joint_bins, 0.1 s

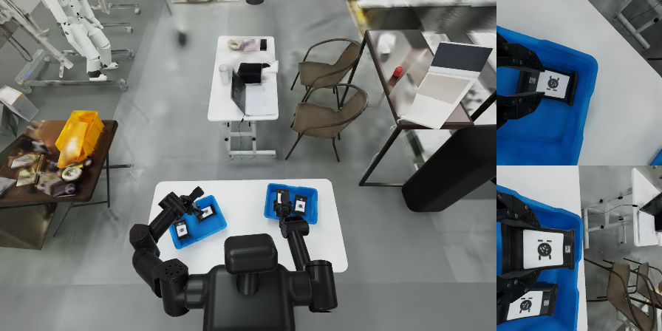R joints -9 -7 12 -87 -20 39 -20, 553 -200 114, 72 -7 -69, -9 -100 0, 59. L joints -50 45 -70 -68 31 37 -33, 518 295 96, 23 -27 -94, -78 -62 -2, 33. Camera -114 -18 1574, 54 1 -84, -1 -100 -2

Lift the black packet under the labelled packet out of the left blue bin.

127 130 127 132 128 126 127 105 128 128 128 128 128 128 128 79
